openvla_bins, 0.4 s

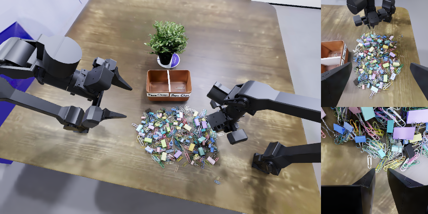R 259 79 636, 4 47 88, -27 -85 46, 17. L -102 -16 436, 77 34 54, -9 90 -43, 86. Camera 675, -1 -44 -90

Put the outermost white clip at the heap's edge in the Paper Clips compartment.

136 146 138 128 127 127 54 128 128 128 128 128 128 255
